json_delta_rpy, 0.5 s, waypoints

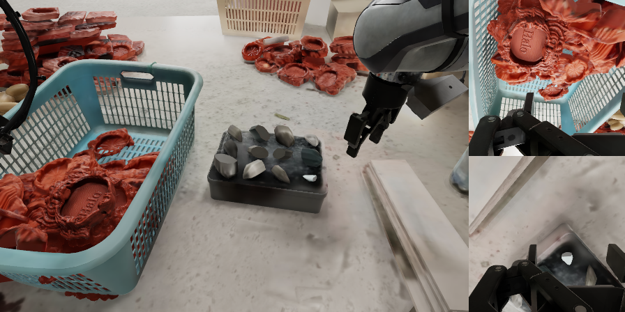R 500 -261 238, 0 4 -100, -57 82 4, 75. L 344 366 390, 47 1 -88, -2 100 0, 88. Camera -4 36 672, 75 -4 -66, -5 -100 0

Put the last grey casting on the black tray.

{"right": {"position": {"x": -14.7, "y": -26.7, "z": 11.5}, "rotation": {"roll": -2.5, "pitch": 0.0, "yaw": -3.7}, "grip": 1.00}}
